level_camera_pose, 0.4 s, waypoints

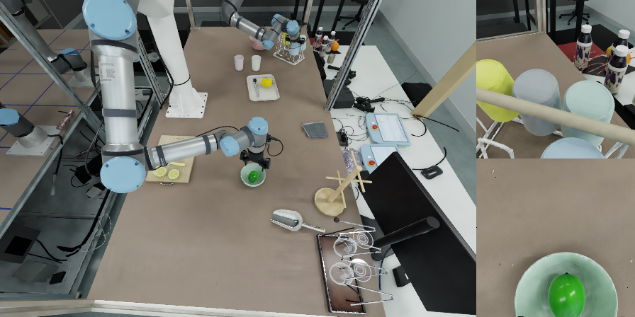R 61 890 548, 0 100 0, 91 0 -40, 88. L 443 848 1689, 32 68 66, 90 0 -43, 79. Camera 1009, -2 83 56, 100 3 0
R515723387500600500591500460088 L611712672532568566590500457079

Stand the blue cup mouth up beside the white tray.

R515722387500600500591500459088 L610709672532568566590500456023
